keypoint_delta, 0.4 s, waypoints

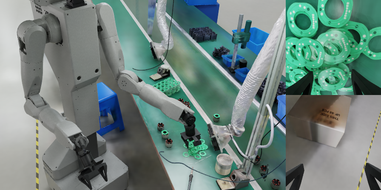R -212 1161 953, 47 59 -65, -71 -18 -68, 89. L 296 1292 1352, 16 99 -2, -94 15 -32, 54. Base. Camera 1317, 0 56 83, 100 0 0

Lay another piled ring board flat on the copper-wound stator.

R500500500500500500500500500 L502503501520496507481502496 B500500500
